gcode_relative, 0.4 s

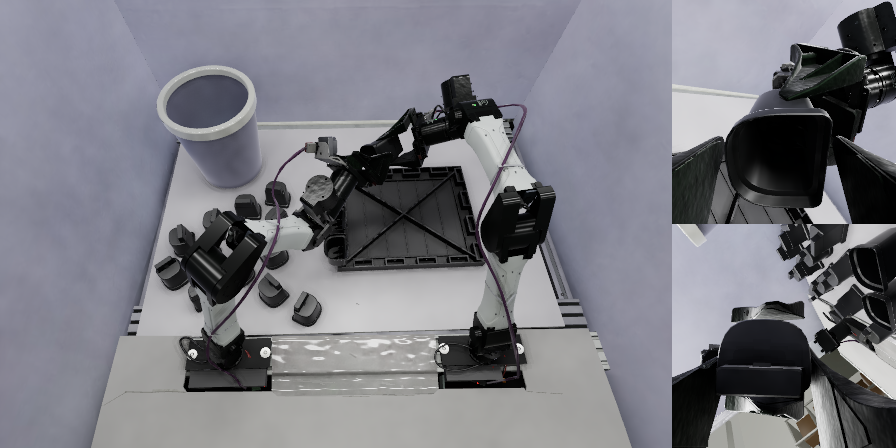R 417 -81 279, 13 86 -49, -48 -37 -79, 63. L 403 -54 279, 81 -53 24, -55 -56 62, 84. Camera -169 45 960, 49 0 -87, -2 -100 -1

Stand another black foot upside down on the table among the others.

T1 G91 G1 X19.1 Y-14.6 Z-7.5 A-3.4 B-4.5 C1.8 S22.0
T2 G91 G1 X-12.1 Y14.0 Z-3.8 A0.9 B0.2 C-0.3 S86.2
